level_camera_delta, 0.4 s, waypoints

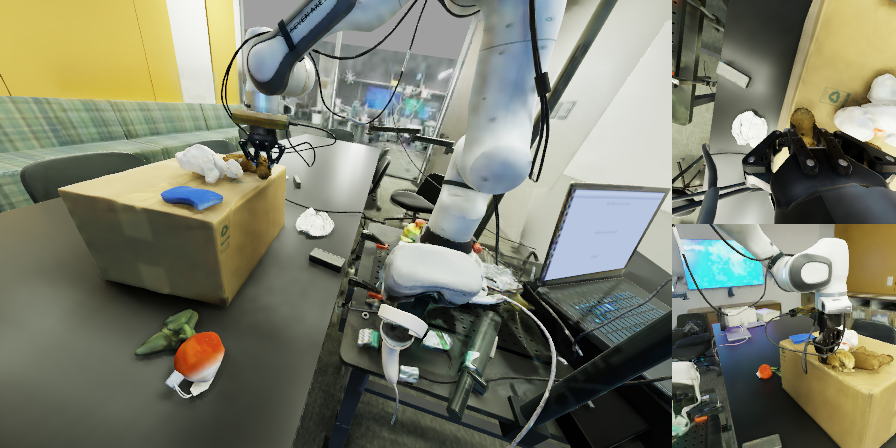R -199 224 676, 0 100 0, -99 0 -11, 30. Camera 512, 7 49 87, 99 -15 0

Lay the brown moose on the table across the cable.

R501454504499500500470
